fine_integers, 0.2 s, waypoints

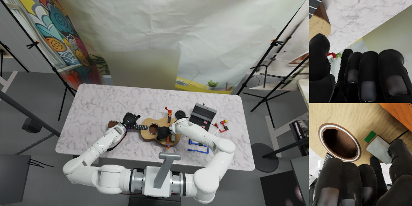R 374 -17 92, -25 0 -97, -7 -100 2, 29, tips 17 -134 209, 30 -158 195, 12 -122 113, 25 -126 115, 25 -115 98. L 472 198 162, 21 -42 -88, 91 -25 34, 34, tips -19 146 192, -6 180 196, -9 130 109, -4 126 98, 9 126 85. Camera -80 13 1416, 50 3 -87, 7 -100 0
37431,-1667,9163,31013,-1095,-3958,2871,1693,-13446,20862,2961,-15783,19462,1235,-12182,11273,2528,-12577,11479,2508,-11498,9797,47192,19808,16175,21595,15499,-973,3417,-1853,14584,19169,-650,17973,19645,-857,13006,10890,-397,12640,9756,858,12572,8507

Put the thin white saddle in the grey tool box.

38660,-3962,12823,31078,-1031,-3907,3241,1731,-13471,20846,2980,-15732,19425,1234,-12182,11272,2527,-12577,11478,2506,-11499,9796,47169,19846,16205,21619,15462,-885,3641,-1803,14621,19142,-589,17874,19609,-858,13006,10889,-391,12637,9763,858,12572,8507
